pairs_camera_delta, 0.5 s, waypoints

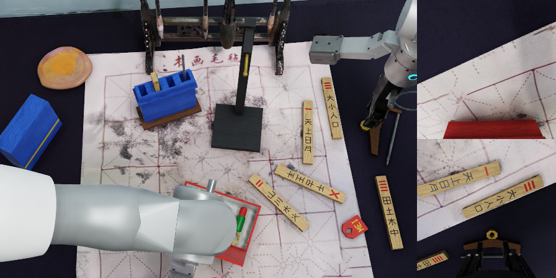R 295 -45 857, 0 42 91, 34 -85 40, 28. L 3 143 799, 7 17 98, -96 -26 11, 23. Camera 808, 0 -41 -91

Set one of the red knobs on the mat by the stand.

R: position x=+0 y=+0 z=+0 rotation rx=+0.0 ry=+0.0 rz=-0.1 grip=+1 | L: position x=-19 y=-26 z=-61 rotation rx=-0.5 ry=-0.4 rz=-5.0 grip=-23
